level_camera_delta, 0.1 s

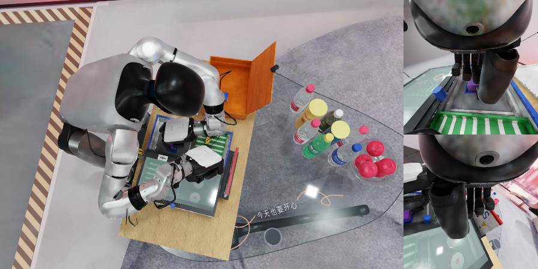R 20 1161 191, 8 95 -29, 66 17 73, 32, tips 6 90 208, -10 170 199, -14 78 131, -32 79 122, -52 87 116. L -96 1250 329, -1 98 21, 98 5 -21, 30, tips -57 -94 195, -71 -171 185, -50 -79 119, -66 -79 108, -83 -83 96. Camera 1457, 0 96 27, 100 0 0

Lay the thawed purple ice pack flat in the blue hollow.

R500500500500500500505t500501500i500499500l500500500 L498500500498498497470i500501500m500500500r500500500l500500500
